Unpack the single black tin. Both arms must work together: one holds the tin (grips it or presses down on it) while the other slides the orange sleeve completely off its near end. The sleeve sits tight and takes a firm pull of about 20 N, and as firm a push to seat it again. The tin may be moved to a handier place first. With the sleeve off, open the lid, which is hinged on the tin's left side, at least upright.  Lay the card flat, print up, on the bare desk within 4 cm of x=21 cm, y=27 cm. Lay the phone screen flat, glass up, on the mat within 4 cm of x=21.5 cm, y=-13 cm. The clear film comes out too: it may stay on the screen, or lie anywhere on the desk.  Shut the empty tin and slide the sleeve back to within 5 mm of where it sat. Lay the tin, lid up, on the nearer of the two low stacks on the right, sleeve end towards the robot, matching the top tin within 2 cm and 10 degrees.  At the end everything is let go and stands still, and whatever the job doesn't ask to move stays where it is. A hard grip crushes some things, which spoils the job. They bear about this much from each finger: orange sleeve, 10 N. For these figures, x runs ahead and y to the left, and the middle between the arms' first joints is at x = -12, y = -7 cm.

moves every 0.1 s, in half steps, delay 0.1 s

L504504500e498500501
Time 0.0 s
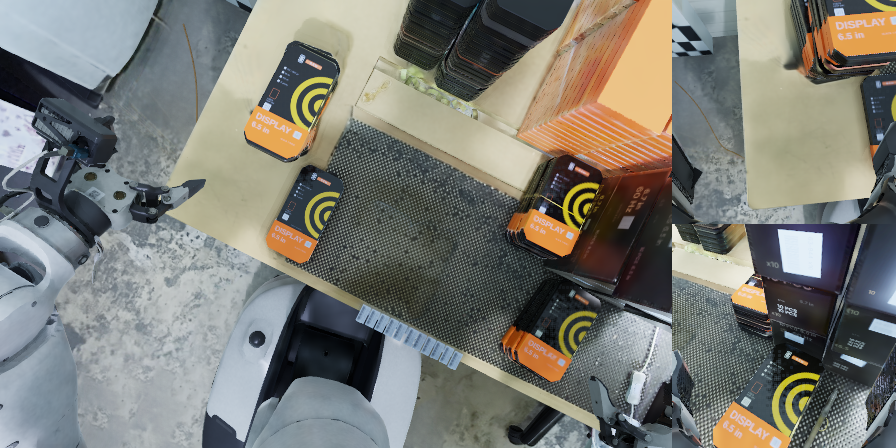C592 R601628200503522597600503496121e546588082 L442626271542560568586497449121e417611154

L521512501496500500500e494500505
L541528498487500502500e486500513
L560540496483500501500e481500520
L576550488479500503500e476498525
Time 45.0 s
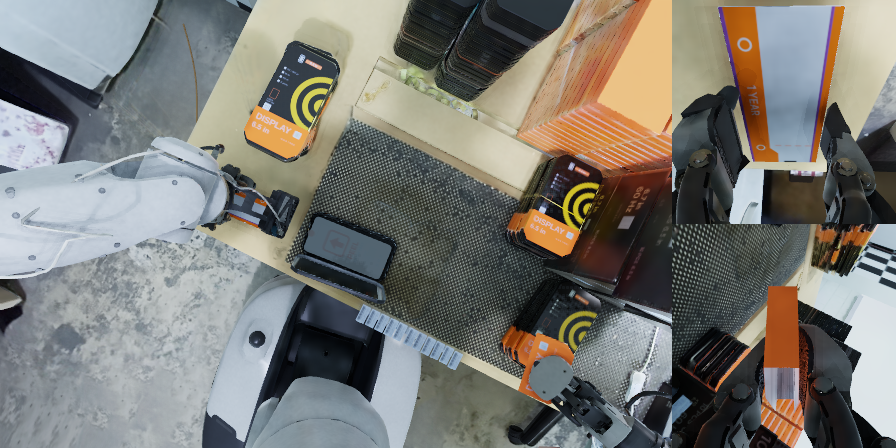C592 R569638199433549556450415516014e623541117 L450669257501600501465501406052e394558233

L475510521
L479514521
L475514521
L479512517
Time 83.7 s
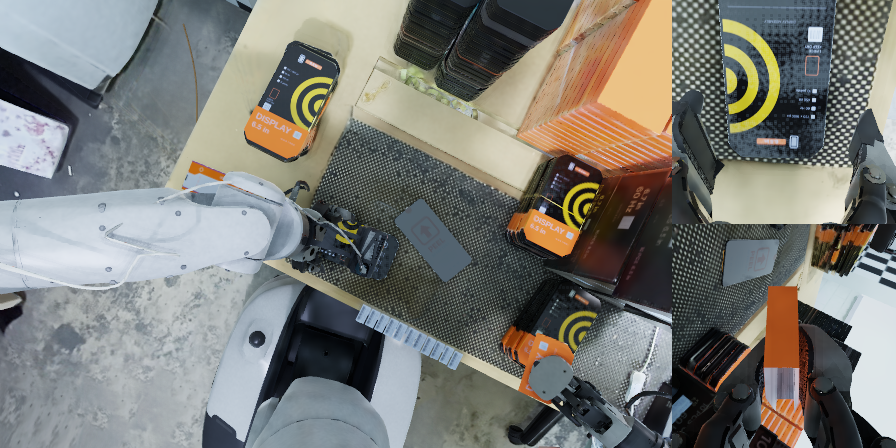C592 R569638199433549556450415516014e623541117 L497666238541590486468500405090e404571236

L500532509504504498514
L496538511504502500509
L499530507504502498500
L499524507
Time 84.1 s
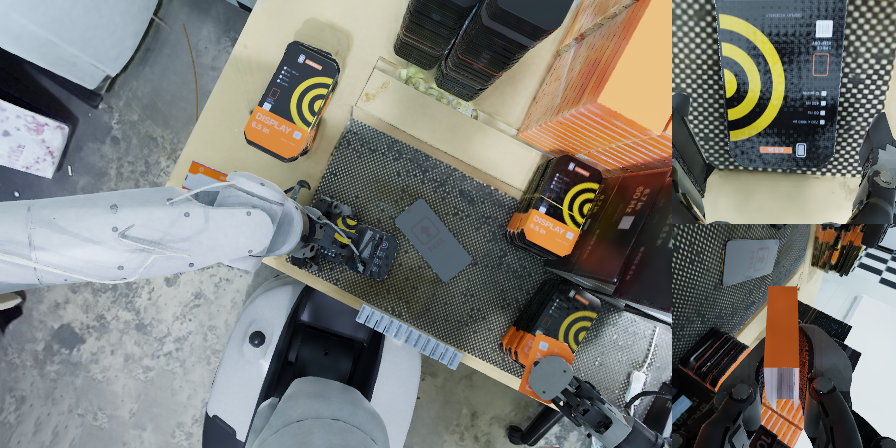C592 R569638199433549556450415516014e623541117 L497672239543589487465504406103e405573236

L499520507504500498500
L501512506
L499512503
L502512504
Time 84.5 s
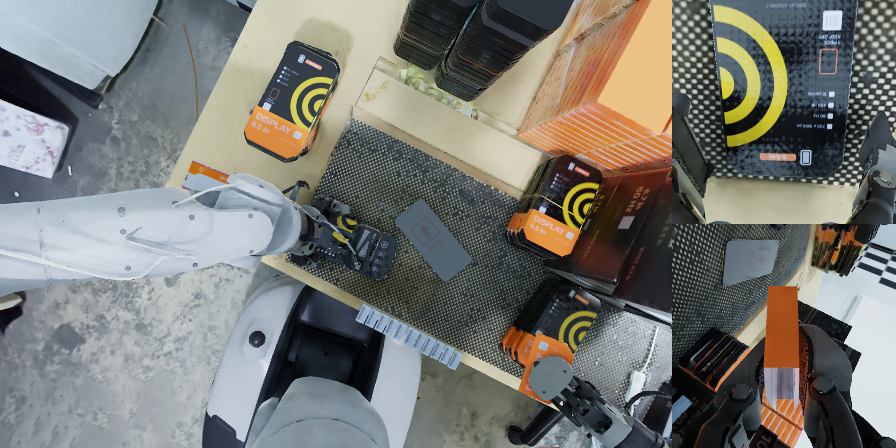C592 R569638199433549556450415516014e623541117 L497675240544589489465505406103e405574235

L501512502
L501512502
L501512502
L502508504
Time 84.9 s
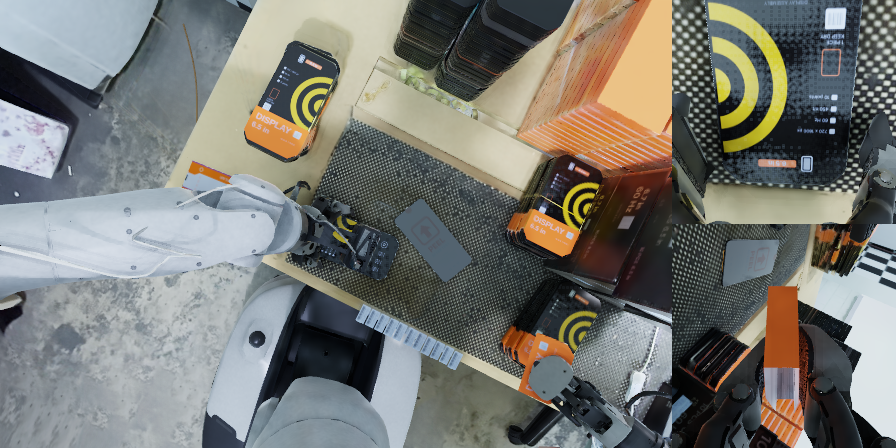C592 R569638199433549556450415516014e623541117 L497677240543589489465505406103e406575235

L502504504
hold
hold
hold
R480502514499498503500 L501500502500500500471
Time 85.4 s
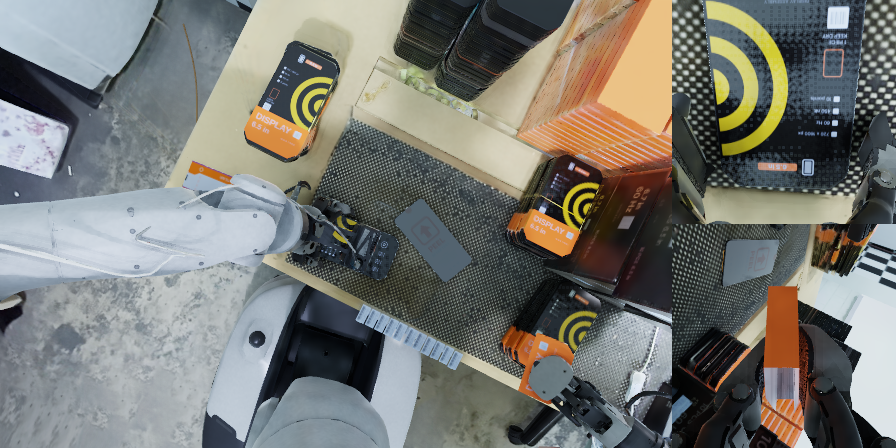C592 R569638199433549556450415516014e623542117 L497678240543589489465505406103e406576235

R459504531499498507500 L501500502500500500471
R446502539501496511500 L498498501501500502480
R444502540500494509500 L497500504501500502484
R446502541500496509500 L496490502496498486484
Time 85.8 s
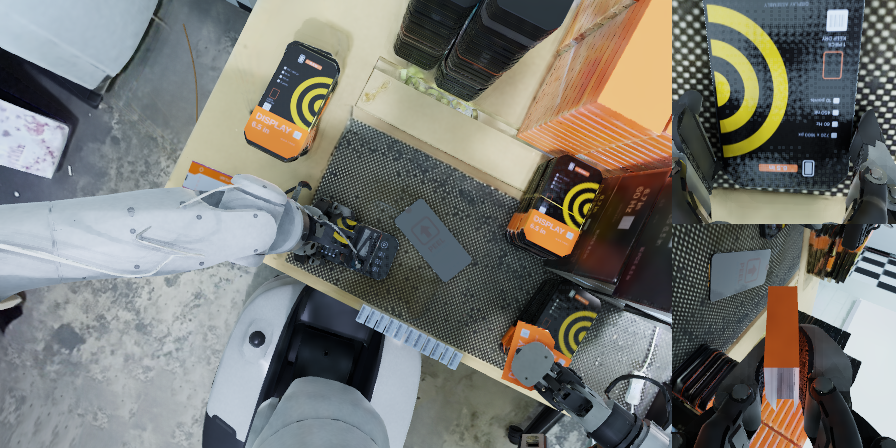C592 R561639205430547554454413517014e625549120 L497677239543589488465505406092e405575235

R445500544501496511500 L498480501489496472484
R446502541499496512500 L487482502487496468490
R447502543500496509500 L490484502487496468490
R446502541500494509500 L487488502487494468490
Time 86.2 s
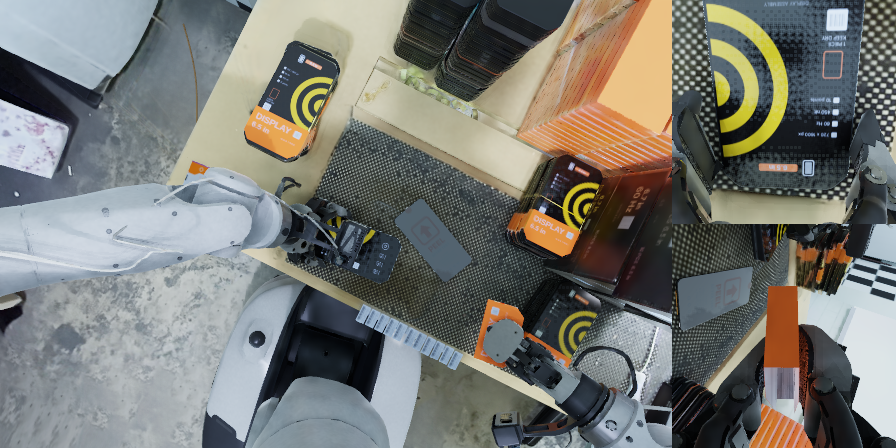C592 R550640212426544551459410517014e626560125 L497673239562576482467504406092e401575232

R446502541501494511500 L488488503486494467490
R447502543501496511500 L486488502487494468490
R446502541498496510500 L486488502489494468490
R446502541498496510500 L486490502489494468490
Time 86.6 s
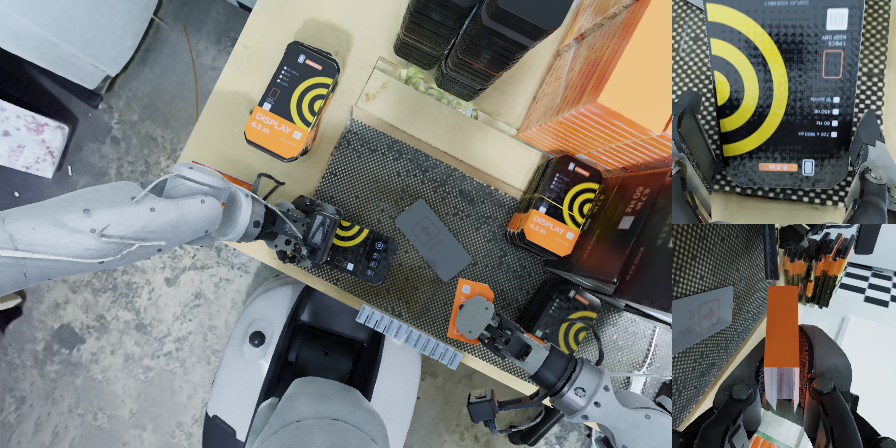C592 R540642220422539548464408517014e625571131 L496670238580556478471503404092e398577229

R447502543500496509500 L484492503489494468490
R447502538500496509500 L486494502489496468490
R447500537501496511500 L487496500489496468490
R449502533501496506500 L492502502493496481490
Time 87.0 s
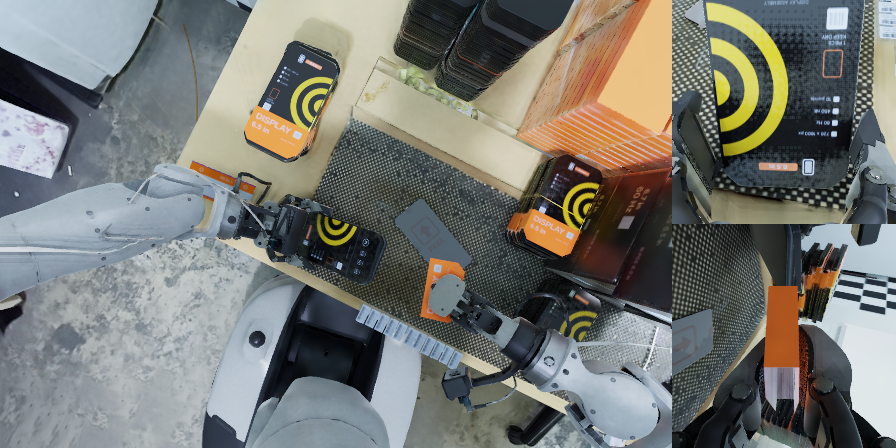C592 R530642227418535546470406516014e623580138 L493667239592532477475502403092e398580227

R455504526 L496508500
R461500521
R467502515
R482500509
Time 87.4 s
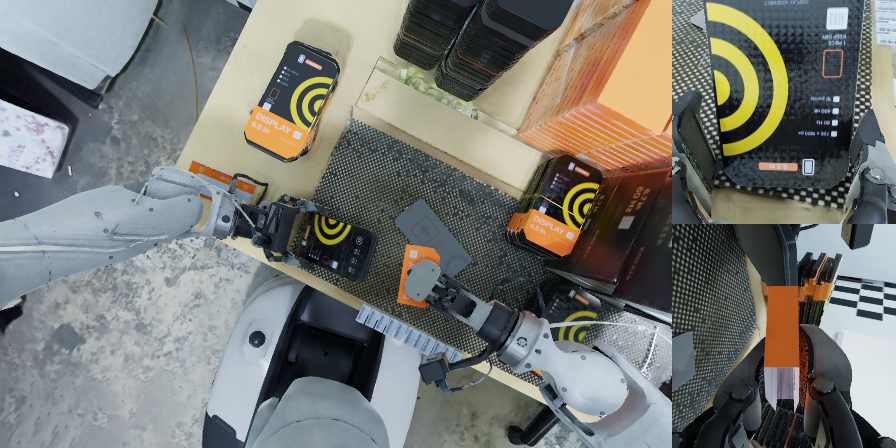C592 R522643231418534545470406516014e620586143 L493668238593530478476501403092e400583226

R486502507
R486502509
R484502508
R487502506
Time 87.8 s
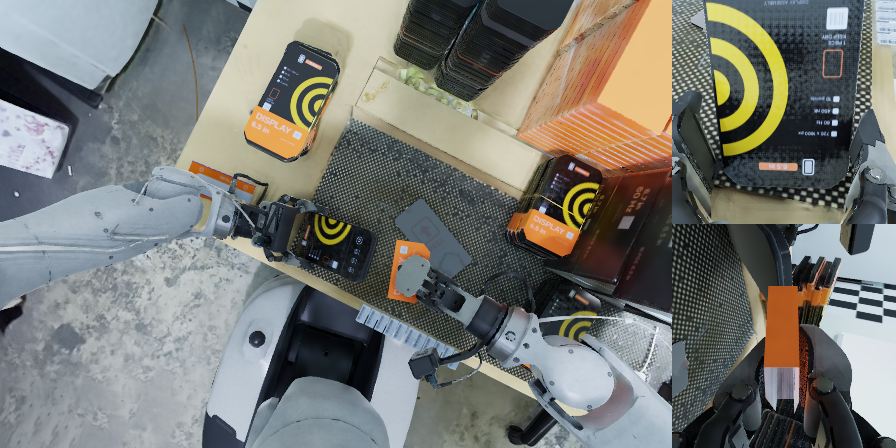C592 R520643232417534545470406516014e619589145 L493668238593530478476501403092e400583226

R489502505
R489502505
R487502506
R491502504
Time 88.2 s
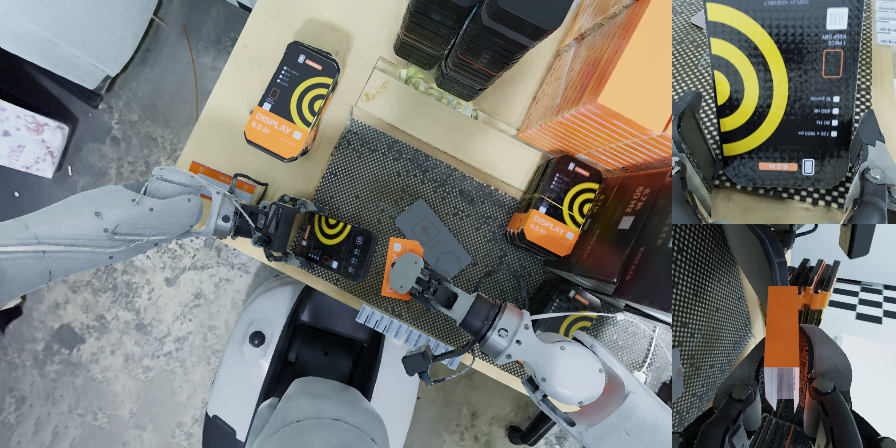C592 R517644233417534545470406516014e618590146 L493668238593530478476501403092e400583226

R495500504
hold
hold
hold
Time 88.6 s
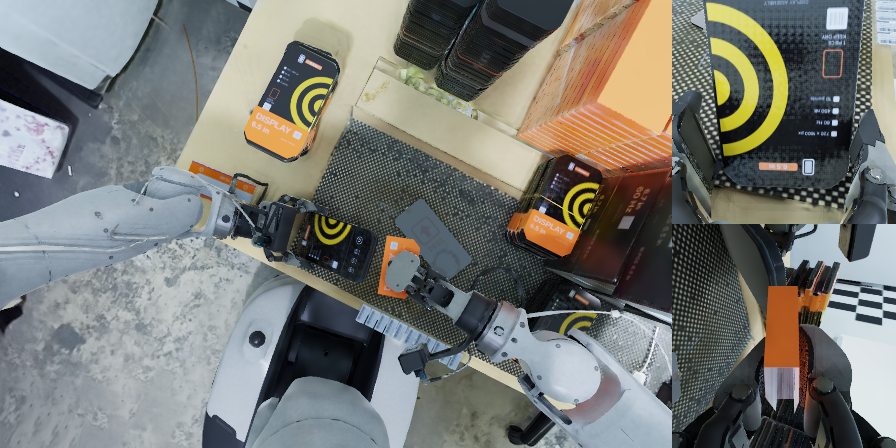C592 R517644234417534545470406516014e618591147 L493668238593530478476501403092e400583226

hold
R498504501
R495508503499500503500
R493510503
R493510503
R492510502
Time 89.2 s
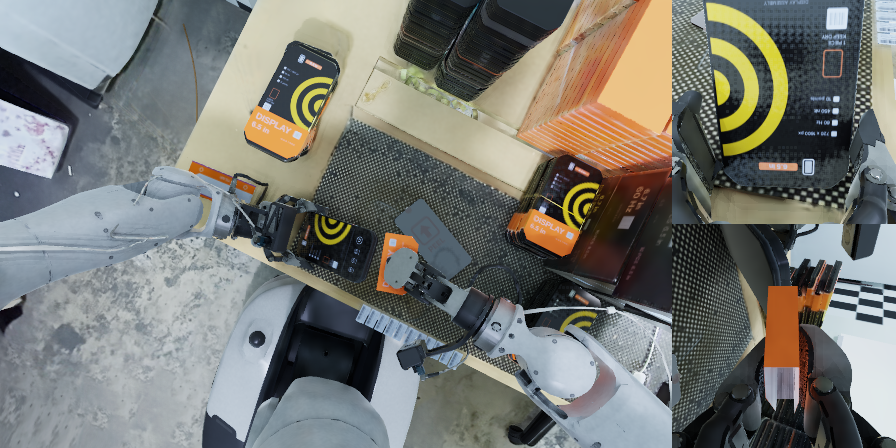C592 R516645235417533545471406516014e617592148 L493668238593530478476501403092e400583226

R491510500
R491510500
R491508500
R491508500
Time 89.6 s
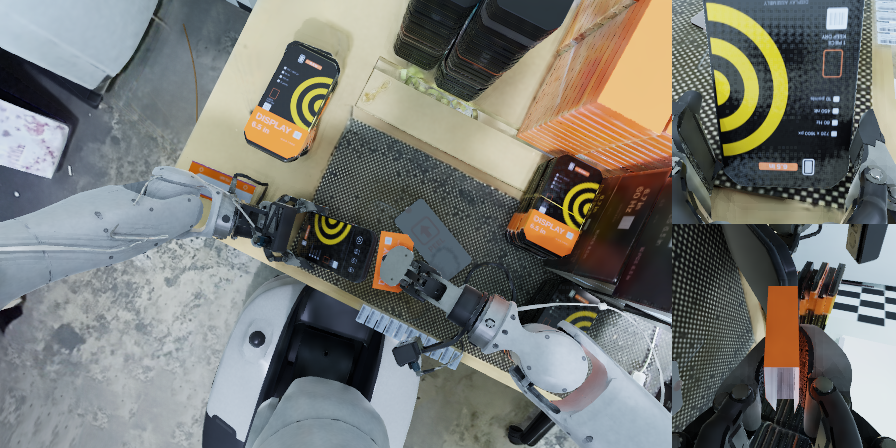C592 R515647235417533545471406516014e616593149 L493668238593530478476501403092e400583226

R491508500
R493508499
R493508499
R500500500
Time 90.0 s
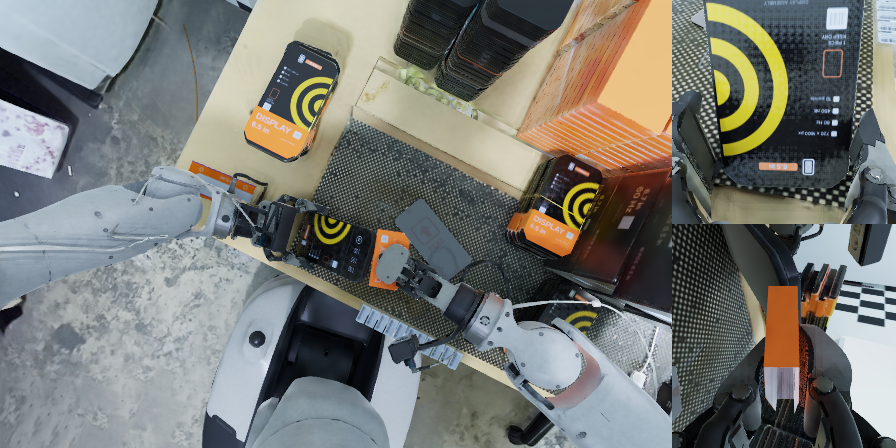C592 R514648236417533546471405516014e615594150 L493668239593531478476501403092e400583226

R500500500
hold
hold
hold
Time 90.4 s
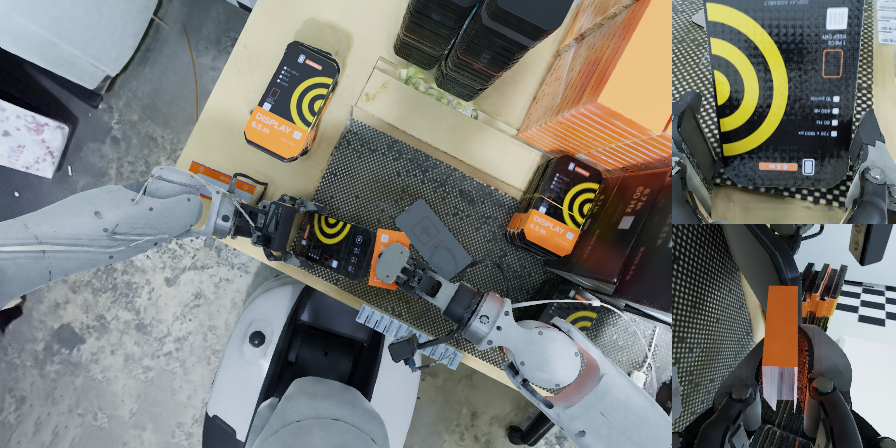C592 R514648236417533545471406516014e615594149 L493668239593531478476501403092e400583226

R503496496
R506492493501500502500
R506494493
R500496496
R493494499 L498502501
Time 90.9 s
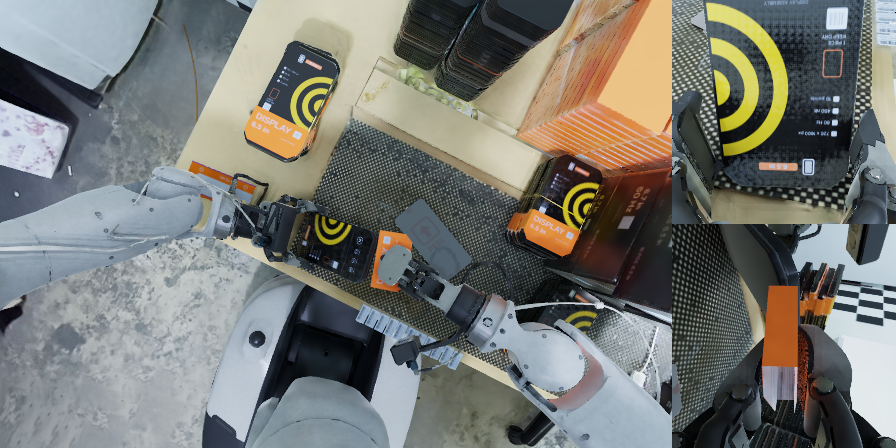C592 R514647235417532545472405516014e615594149 L493668238593530478476501403092e400583226

R492494502
R492492502499498498500
R495492503499498494500
R493490503500498491500
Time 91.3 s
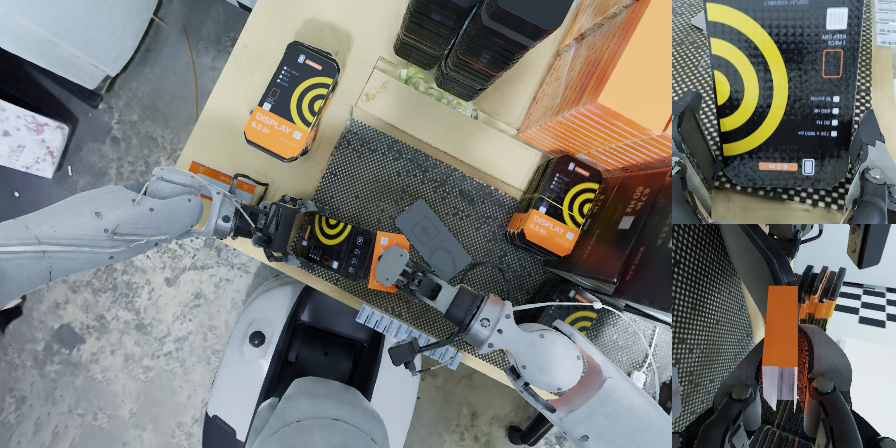C592 R513646235417535544469406517014e615594150 L493668238593530478476501403092e400583226

R495492503501498488500
R495492503500498487500
R496492502501500493500
R496492500
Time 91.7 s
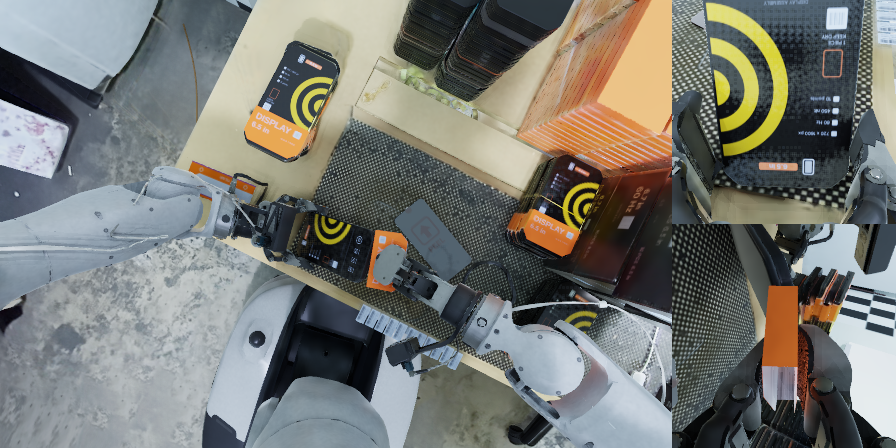C592 R513646236420541544462409517014e616593151 L493668238593530478476501403092e400583226

hold
hold
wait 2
R497496499498498492500
R498496501498498481500
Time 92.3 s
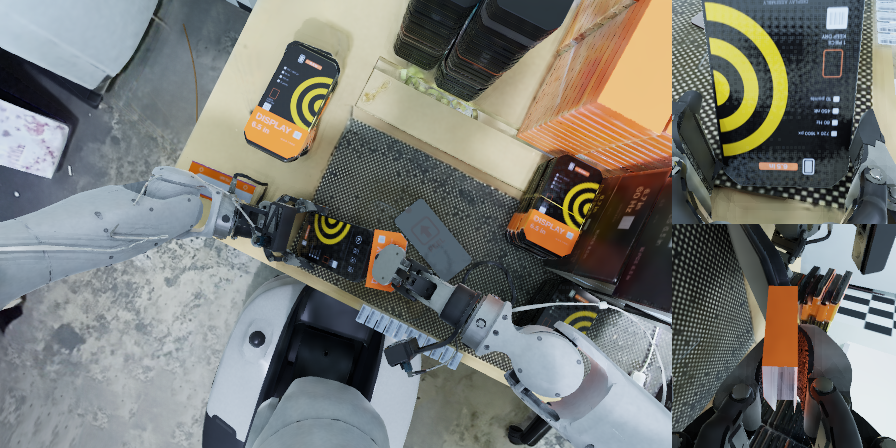C592 R512646235421543543460410517014e616593152 L493668238593530478476501403091e400583226

R497492504499496479500
R495492504498496481500
R495492504498498481500
R495494503500498482500
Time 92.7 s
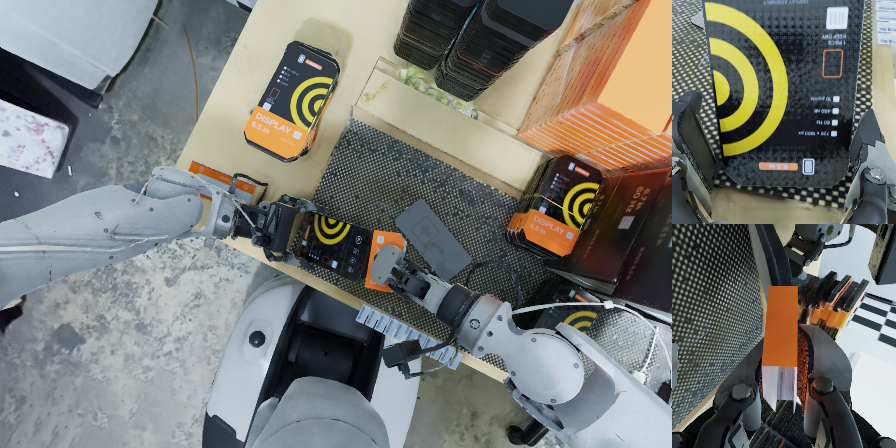C592 R512646236428556541447418519014e616592155 L493668238593530478476501403091e400583226

R492494502500496482500
R495494503497496479500
R491494504499496479500
R489496505499496479500
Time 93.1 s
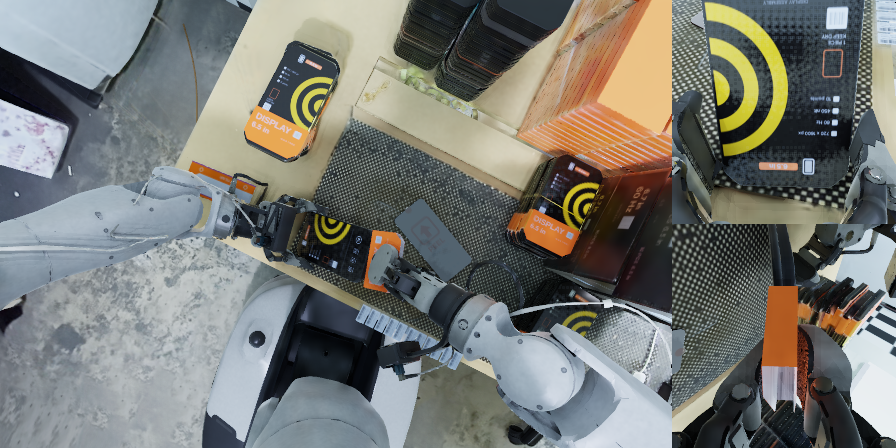C592 R512646236436567538434427519014e615592159 L493668238593530478476501403091e400583226

R488496503498498487500
R492496502
R496498500
hold
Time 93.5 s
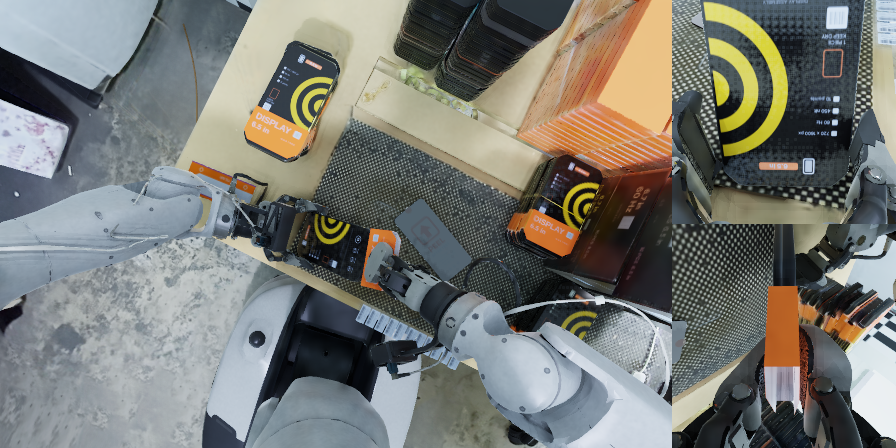C592 R511646236440571537430431519014e613593162 L493668239593530478476501403091e400583226

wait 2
R496500500504502498500
R496502500505504496500
R495504498509508496500
R494506496511514495500
R495508494512516497500
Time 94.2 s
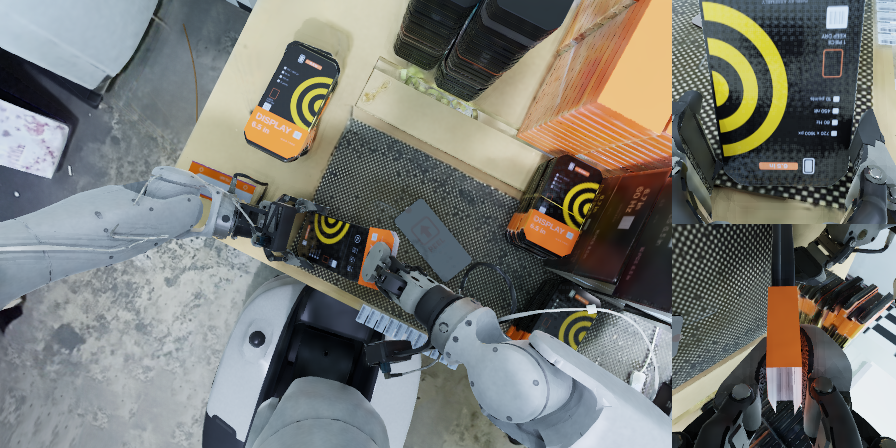C592 R510646237445570545429432519014e612595162 L493668239593530478476501403091e400583226

R493508494512514497500
R497506495505508497500e496506497
R497504495e500496504
hold
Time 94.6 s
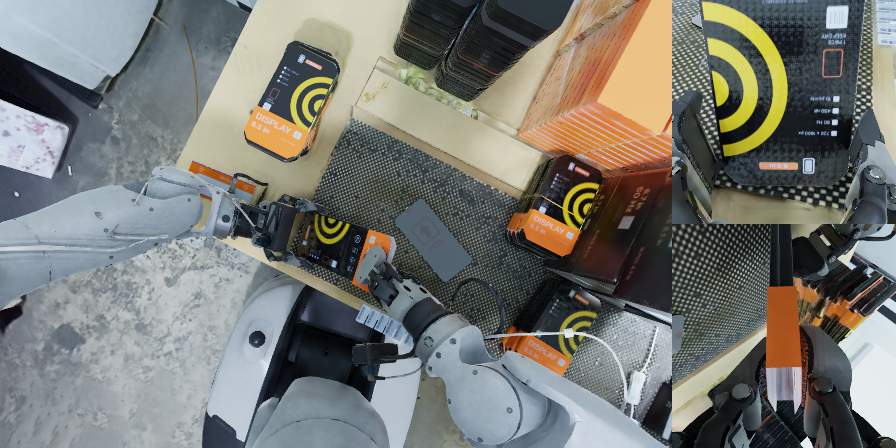C592 R509646236449569552430432520014e611597160 L493668239593530478476501403091e400583226

hold
hold
R503502501500498500500
R501504502499496503500
R497508504
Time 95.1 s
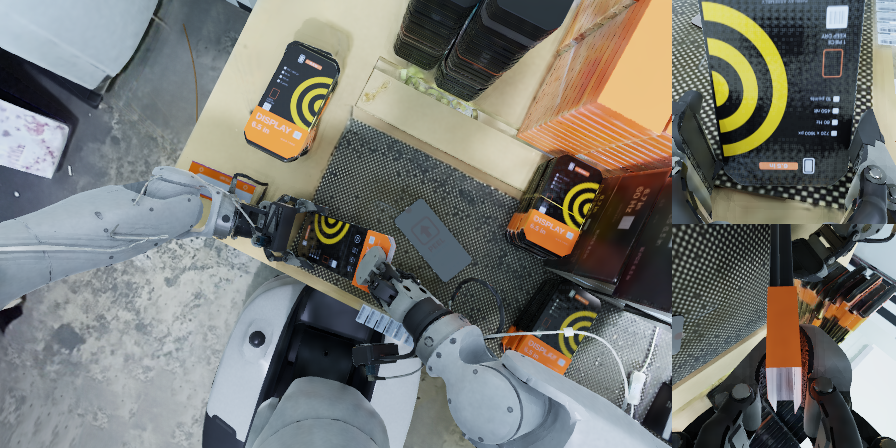C592 R509646236447568551430431519014e611597161 L493668239593530478476501403091e400583226

R495512503
R496510500
R493510499
R491512500
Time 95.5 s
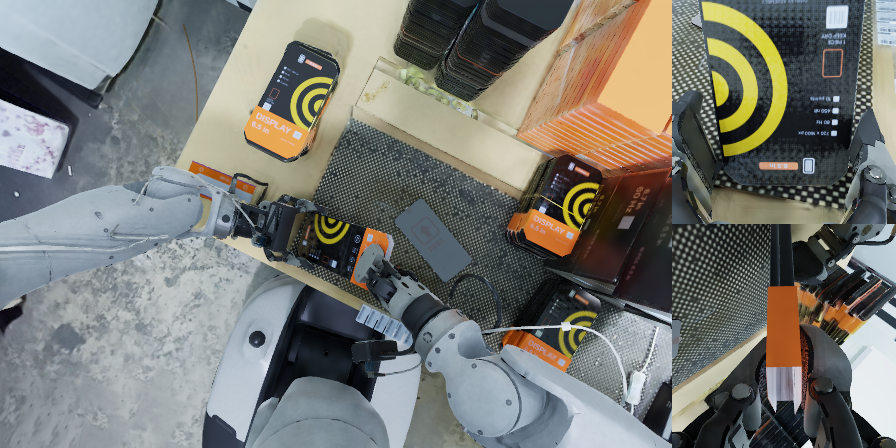C592 R508648237447568551430431519014e610597162 L493668238593530478476501403091e400583226

R493512499e498496514
R493512499e499496516
R491512500
R491510500
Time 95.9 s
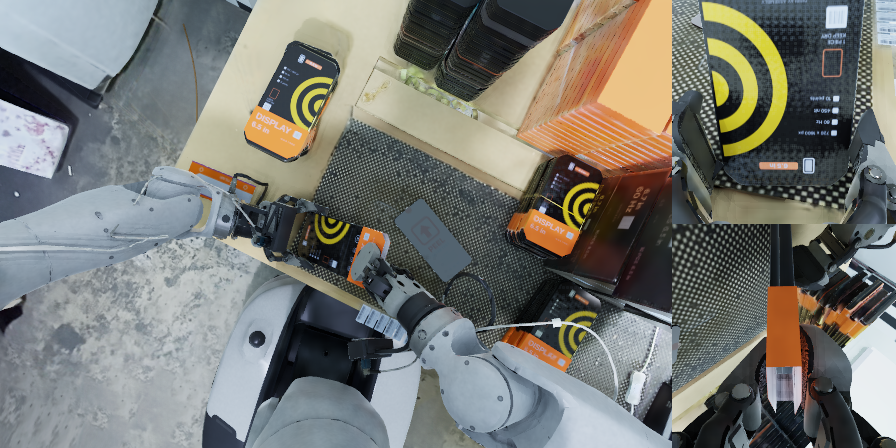C592 R507650237447568551430431519014e610597163 L493668238593530478476502403091e400583226

R491510500
R491512500
R491510500
R490510498
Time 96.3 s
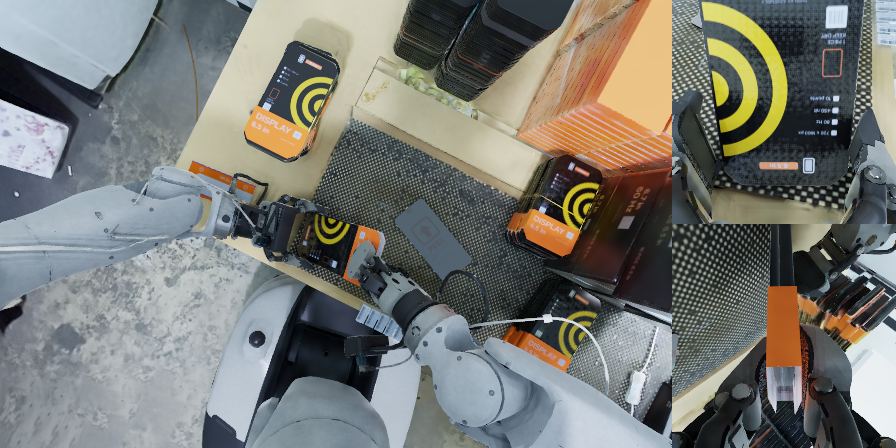C592 R506651237447568551430431519014e609598164 L493668238593530478476502403091e400583226

R490512498
R492510497e496498515
R490510498e496496515
R490512498
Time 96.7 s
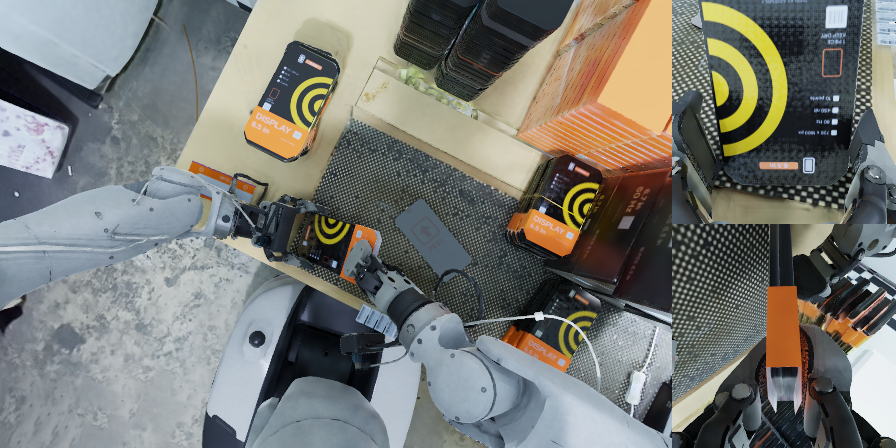C592 R505652238447568551430431519014e608598166 L493668238593530478476501403091e400583226

R488512499
R488512497
R500500500
R500500500500500500500
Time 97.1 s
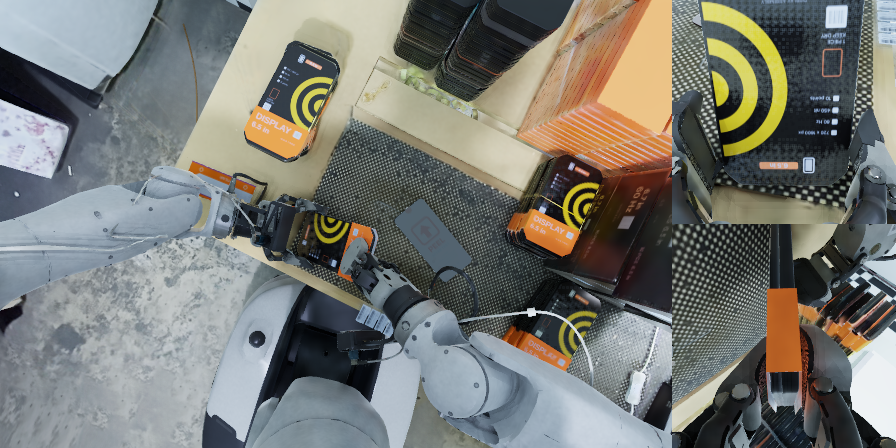C592 R504653239447568551430431519014e607598167 L493668239593530478476501403091e400583226

hold
hold
hold
hold
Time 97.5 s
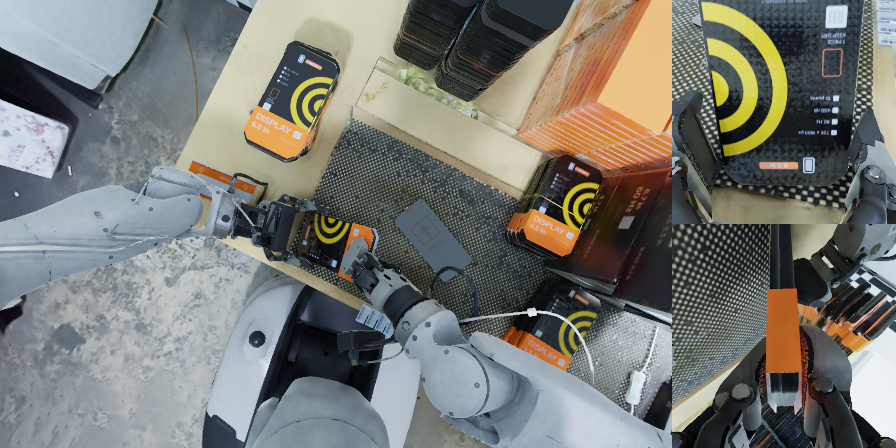C592 R504653239448568551430431519014e607598167 L493668239593530478476501403091e400583226

hold
R496502500
R493504499
R493504499
R492504497
R494502496 L503502496
R493502494 L503502496
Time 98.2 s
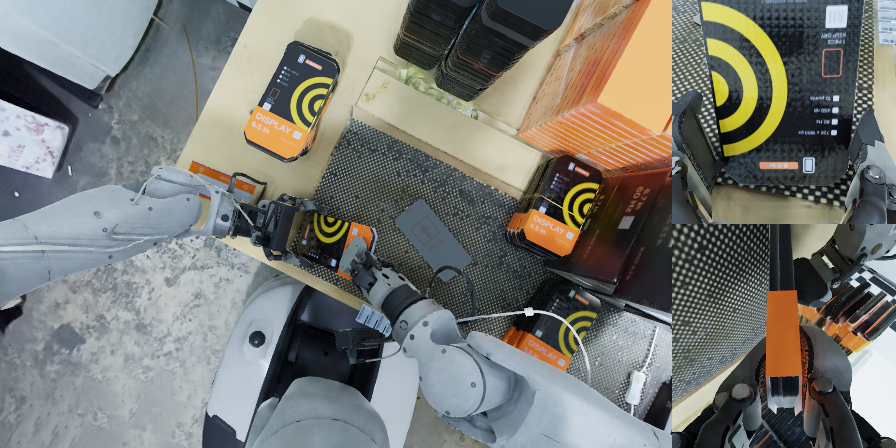C592 R503653239448568552430431519014e606599168 L492668239593530478477501403091e400583226

R491502495e501494511 L503502496
R491504495e499494512 L503502496
R491504495 L503502496
R493504494 L503502496
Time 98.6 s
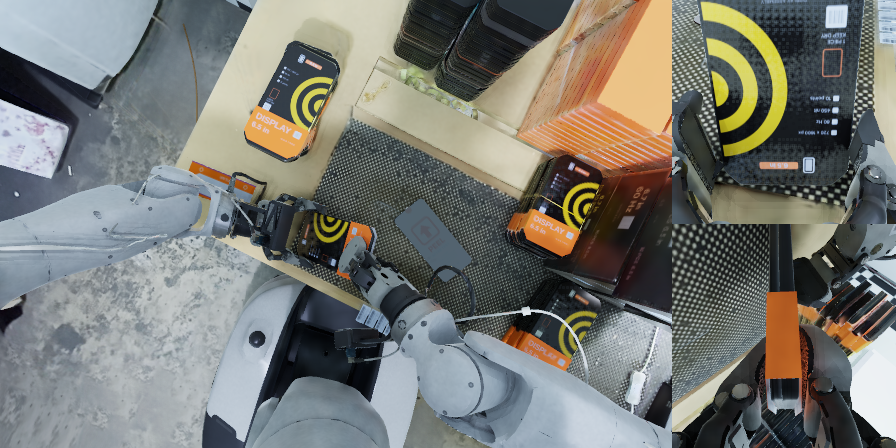C592 R503654239448568552430432519014e606598169 L492668239593530478477502403091e400583226

R493504494 L503502496
R492504493 L503502496
R492504493 L505502496
R492504493 L505502496
R492504493 L504502494
R492504493 L505502496
R492504493 L503502496
R492504493 L505502496
R492506493 L505502496
R492506493 L504502494
R492506493 L504500494
R492504493 L505502496
R492504493 L505502496
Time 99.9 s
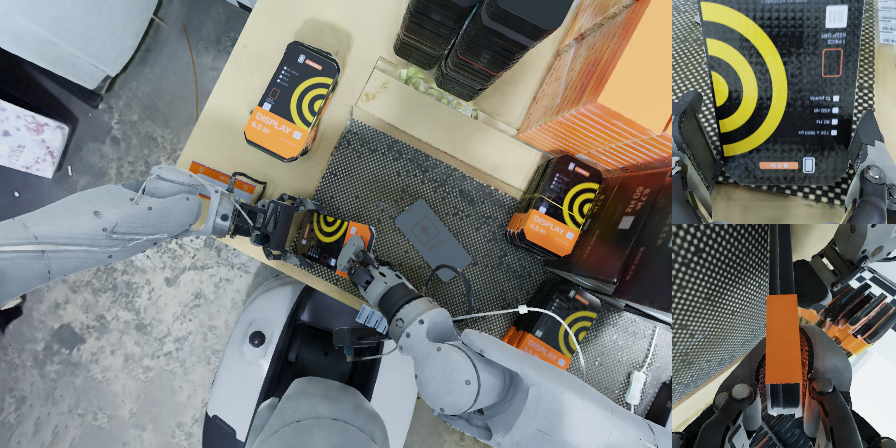C592 R502654240448568552430432519014e606598169 L492668239593530478477502403091e400583226

R492504493 L505502496
R492504493 L504500494
R492504493 L504500494
R492504493 L505502496
R492504493 L505502496
R492504493 L505502496
R500500500500500500500 L504500494
L504500494
R501500497 L505502496
R503498496 L505502496
L504502494
L502502495
hold
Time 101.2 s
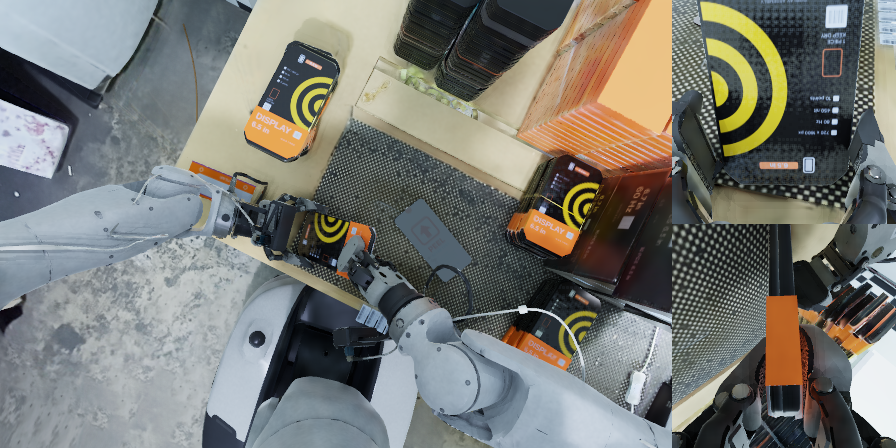C592 R503654239448568552430432519014e606598169 L493668239593530478476501403091e400583226

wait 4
R498500501500500500526
R498500501500500500526
R500502500500500500518
R503502501
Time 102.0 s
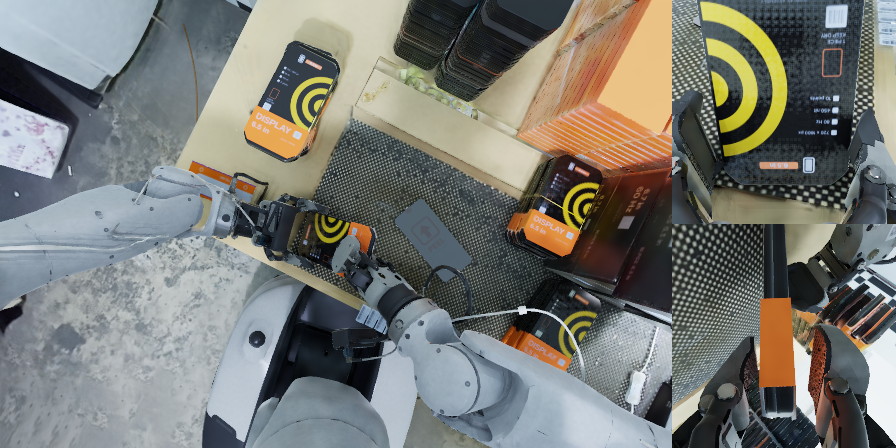C592 R502654239448567552430431519039e606598169 L493668239593530478476502403091e400583226

R503502501
R503504501
R503502501
R522480496
R540456490
R552450488498504501500
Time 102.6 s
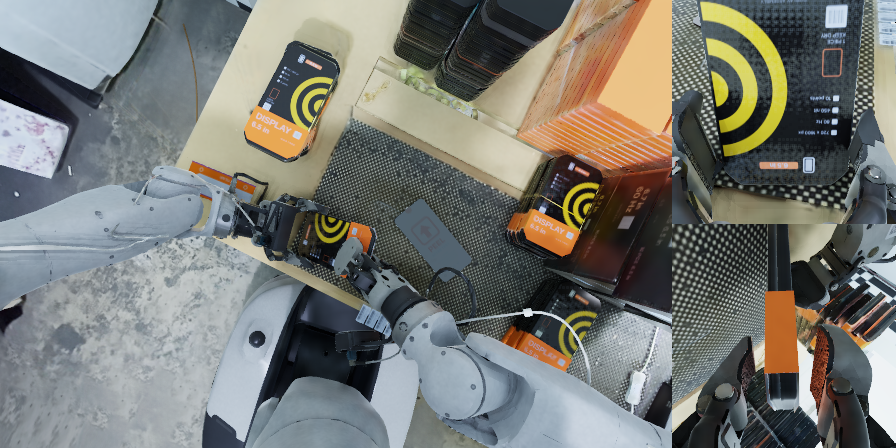C592 R505651238448568552430431519039e609596167 L493668239593530478476502403091e400583226

R555458485495508503500
R557480475484518508500 L502500495504504514490
R559492470477526511500 L505496491509508529490
R559502465472528511500 L504500494510506535490
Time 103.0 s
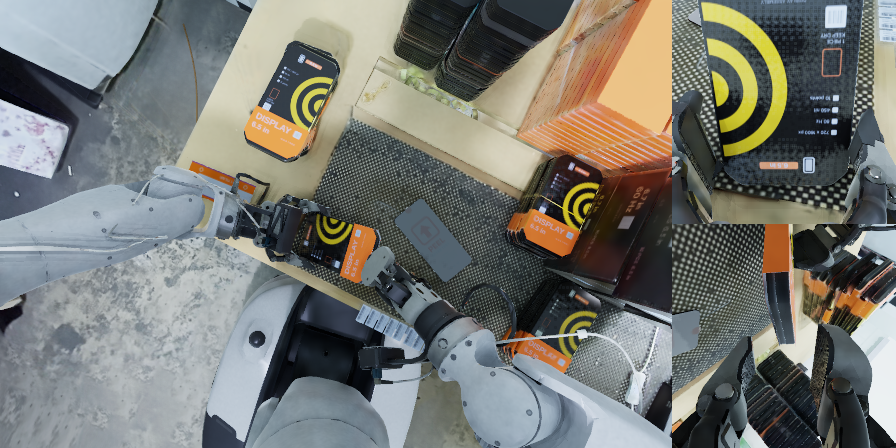C592 R516646233450571550436431534039e616590159 L493669238588541477473502404091e398580227

R559504465474526510500e527470454 L508500498510502531490
R559504465475528512500e528464456 L513500498510500531490
R560504467476526509500 L513502498510500531490
R538500482485516505500 L510496502505500515490
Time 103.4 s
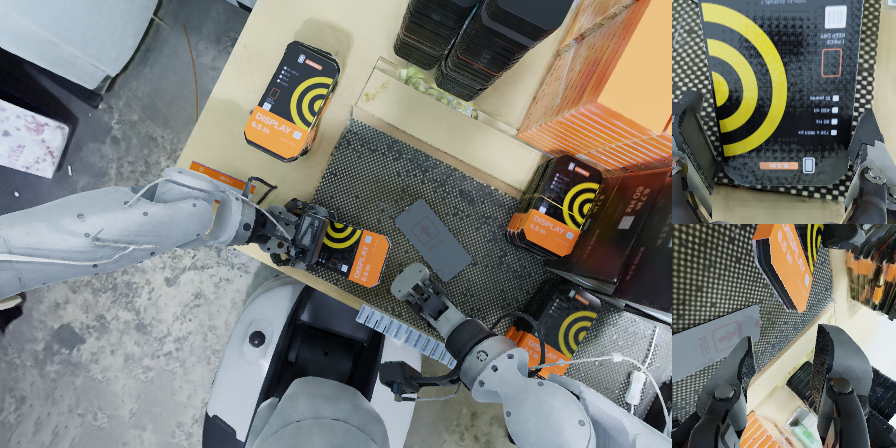C592 R528647226453576545451435558039e620586150 L494672237575563480472502404091e396575228

R533500485487514506500 L511494504506500513490
R531502481486516507500 L509500505506500517490
R535504481485516505500 L512496501505500515490
R523500487491510504500 L512494503504500509490
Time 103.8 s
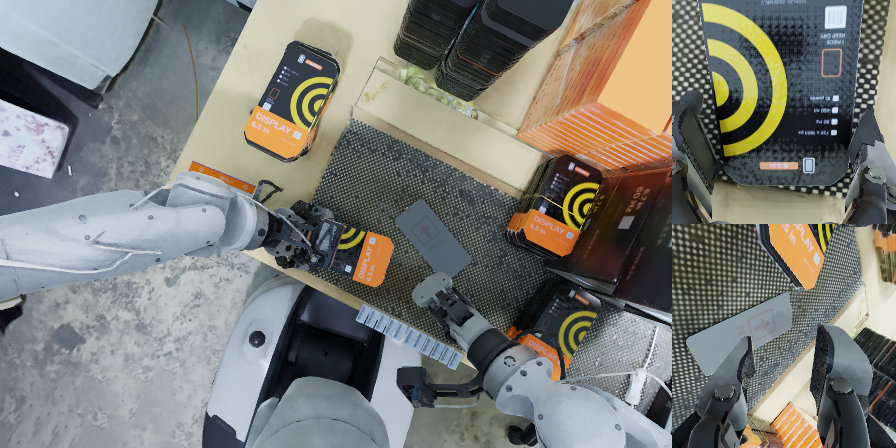C592 R534648222454578542460440569039e623582145 L494673237566573482472502404091e397574229

R520500491493510503500 L512496503505500511490
R516500488493508503500 L511500504507500514490
R515500490495508503500 L512498501507502514490
R512500492495506503500 L512496501505500511490
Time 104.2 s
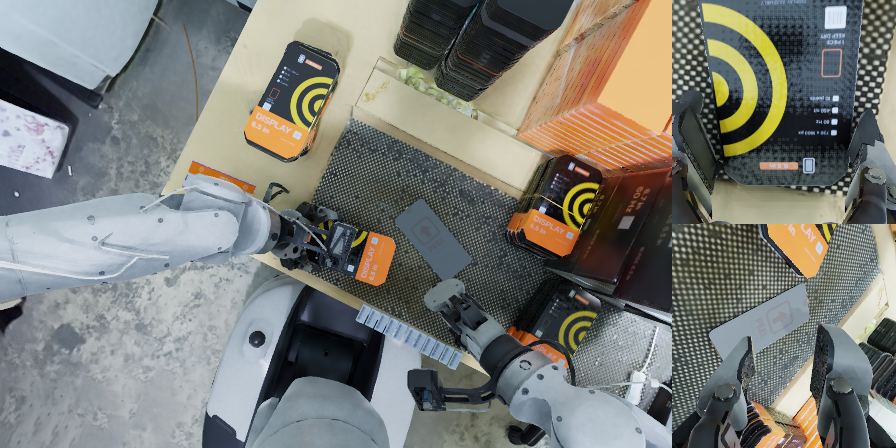C592 R537648220455579541466442574039e624579142 L494675237557581485471503404091e399574231

R507500497 L512498501505500515490
L509502500506500522490
L513500500506500517490e520514508
L511500499506502513490e518514505
